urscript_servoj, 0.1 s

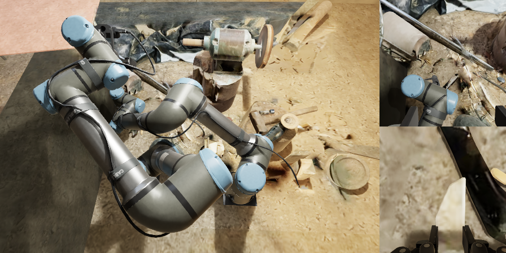R joints -25 -152 -67 -50 90 138, 452 416 39, 0 -1 -100, -96 -29 0, 31. L joints -47 -55 -110 -86 72 41, 379 296 597, 46 -3 -89, -3 -100 1, 87. Camera -197 4 1206, 47 1 -88, 3 -100 1
servoj([-0.4338, -2.6591, -1.1619, -0.8680, 1.5717, 2.4082]) # right
rq_move(166) # right
servoj([-0.8181, -0.9576, -1.9130, -1.5014, 1.2572, 0.7172]) # left
rq_move(0) # left

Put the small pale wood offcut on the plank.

servoj([-0.4365, -2.5694, -1.1895, -0.9295, 1.5715, 2.4055]) # right
rq_move(254) # right
